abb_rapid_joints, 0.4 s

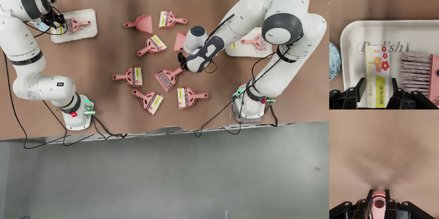R joints 50 14 12 -151 18 168 104, 203 -136 19, -7 12 -99, -86 -51 0, 24. L joints -4 31 17 -119 -15 147 17, 563 672 22, -2 1 -100, 12 -99 -2, 50. Camera -315 8 1161, 22 -1 -98, -7 -100 -1
T_ROB_R: MoveAbsJ [49.7,14.0,11.7,-150.8,17.9,168.2,103.6], vmax, fine, tool0;
T_ROB_R: g_MoveTo 23.9;
T_ROB_L: MoveAbsJ [-4.3,31.0,17.4,-119.0,-15.0,147.3,17.0], vmax, fine, tool0;
T_ROB_L: g_MoveTo 50.5;

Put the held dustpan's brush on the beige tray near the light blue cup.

T_ROB_R: g_MoveTo 0.3;
T_ROB_L: MoveAbsJ [-3.6,30.2,16.9,-119.3,-16.3,147.3,18.0], vmax, fine, tool0;
T_ROB_L: g_MoveTo 50.1;
